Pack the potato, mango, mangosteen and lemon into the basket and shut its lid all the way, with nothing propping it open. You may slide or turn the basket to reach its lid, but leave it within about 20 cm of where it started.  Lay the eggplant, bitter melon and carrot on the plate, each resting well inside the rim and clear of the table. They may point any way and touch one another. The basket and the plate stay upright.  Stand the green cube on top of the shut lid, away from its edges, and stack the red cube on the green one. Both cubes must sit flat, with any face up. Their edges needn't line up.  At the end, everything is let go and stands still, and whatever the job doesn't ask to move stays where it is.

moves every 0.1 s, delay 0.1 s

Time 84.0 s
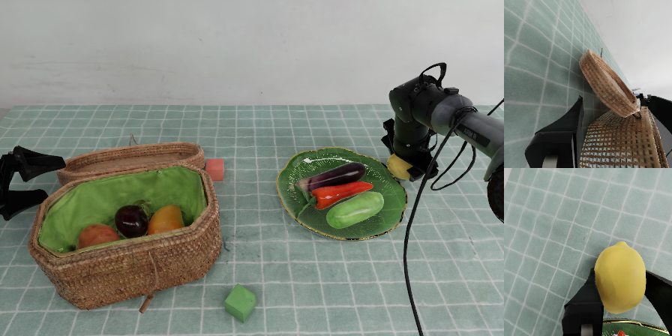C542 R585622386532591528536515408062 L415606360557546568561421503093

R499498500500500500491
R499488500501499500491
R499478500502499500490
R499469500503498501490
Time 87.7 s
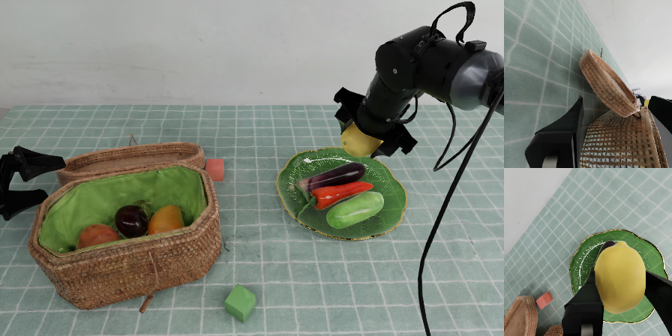C542 R549593371504589545573527438062 L415606360557546568561421503093

R452493485502484503490
R453494484502484503490
R453494484502484503490
R453493484502484502490
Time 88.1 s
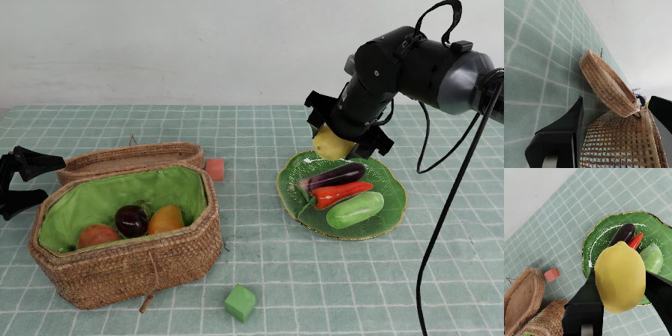C542 R537591367496589546581530450062 L415606360557546568561421503093

R453493484502483502490
R453492484502483503490
R452489485503484505490
R451487486504485506490
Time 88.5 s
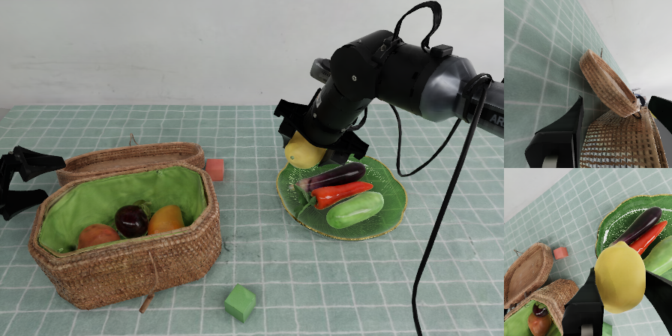C542 R522590360485589543589531467062 L415606360557546568561421503093

R451487486505485507490
R451487486505485507490
R451487486505485507490
R451487485505485507490
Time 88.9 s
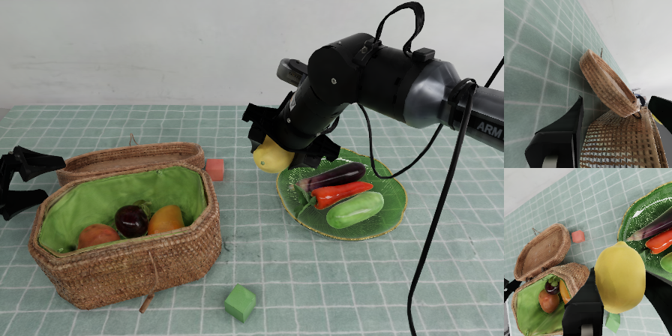C542 R509588355473587542591537482062 L415606360557546568561421503093

R451488485505485507490
R451490485505486507490
R450492485504486507490
R450492485504486507490
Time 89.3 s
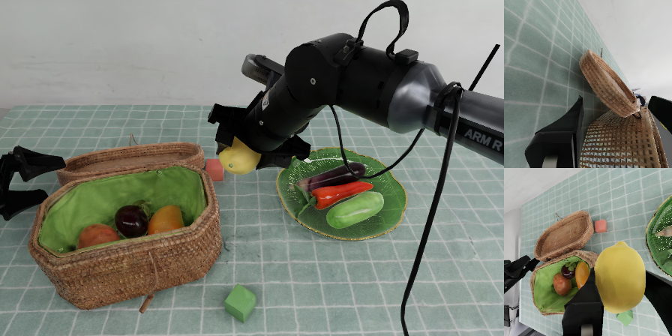C542 R495584350461583541590543498062 L415606360557546568561421503093

R451492484504485506490
R451492484504485506490
R451492483504485507490
R451492483504485507490
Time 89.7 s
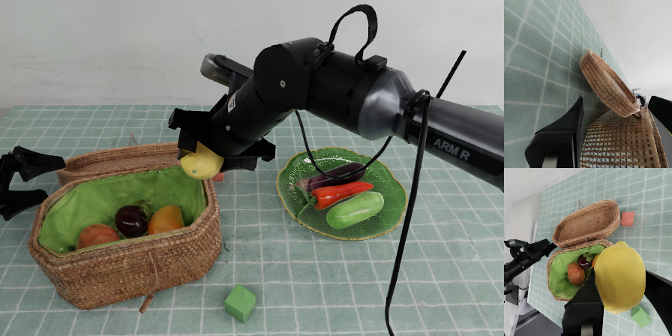C542 R481582345450579537587548513062 L415606360557546568561421503093

R452493483504485507490
R451492483504485507490
R451494482504483507490
R452496481504482507490
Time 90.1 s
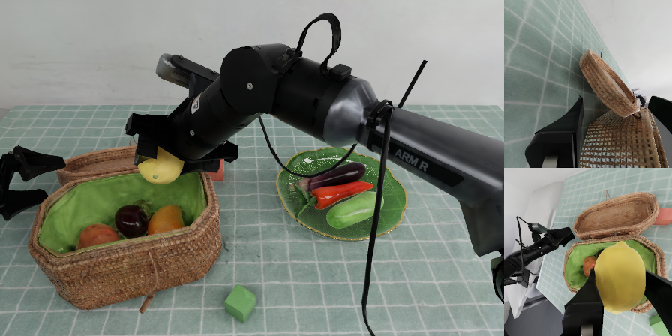C542 R467579341440574531580553529062 L415606360557546568561421503093

R456507480502483504490
R460515481499486500490
R472529486497489496490
R484539490496491494490
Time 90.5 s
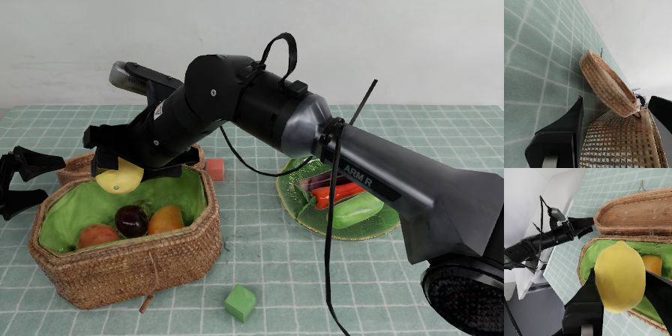C542 R455581336433571521572556542062 L415606360557546568561421503093

R492545494496494493490
R494544497497496493490
R495530498498498495490
R496525498499499496490
